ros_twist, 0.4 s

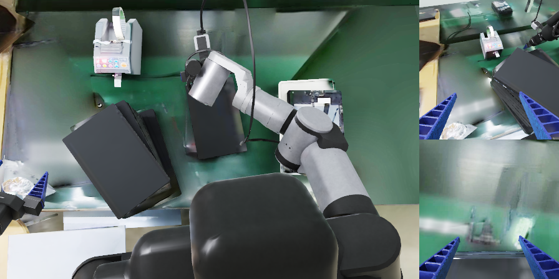R 529 -26 48, 48 2 -88, 3 -100 0, 95. L 251 414 357, 76 -32 -57, -38 -92 1, 103. Camera 133 22 1122, 16 -2 -99, -15 -99 0

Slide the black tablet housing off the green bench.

right_twist: {linear: {x: -0.040, y: -0.003, z: -0.047}, angular: {x: 0.00, y: 0.00, z: 0.00}}
right_gripper: {position: 0.094}
left_twist: {linear: {x: 0.000, y: 0.000, z: 0.000}, angular: {x: 0.00, y: 0.00, z: 0.00}}
left_gripper: {position: 0.103}
